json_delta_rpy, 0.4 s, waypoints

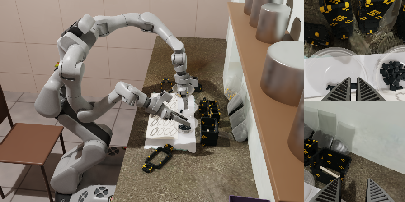R 575 -198 211, 84 13 -53, 28 -93 22, 49. L 579 113 89, 18 -4 -98, -5 -100 3, 11. Camera 532 -1551 1262, -9 82 -56, 99 10 0

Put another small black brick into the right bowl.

{"right": {"position": {"x": 0.1, "y": 0.2, "z": 0.1}, "rotation": {"roll": 0.0, "pitch": 0.0, "yaw": 0.1}}, "left": {"position": {"x": 5.6, "y": -64.8, "z": -0.7}, "rotation": {"roll": -2.8, "pitch": -4.3, "yaw": -0.1}, "grip": 0.07}}
